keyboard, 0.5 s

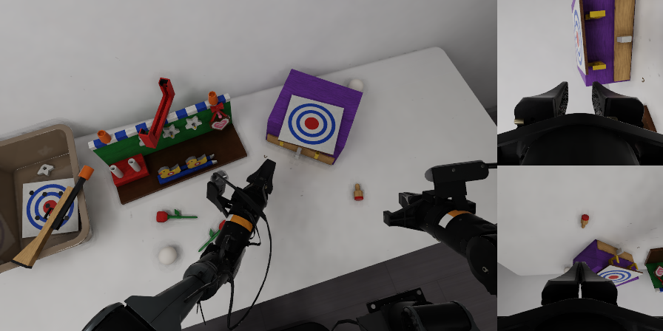R 291 569 172, -6 82 57, -99 1 -13, 0. L 39 635 258, 42 14 90, -13 99 -9, 28. Camera 767, 0 92 39, 100 0 0

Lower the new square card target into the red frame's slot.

R> d2 f2 s4 e1 L> d29 f13 w23 i3 l4
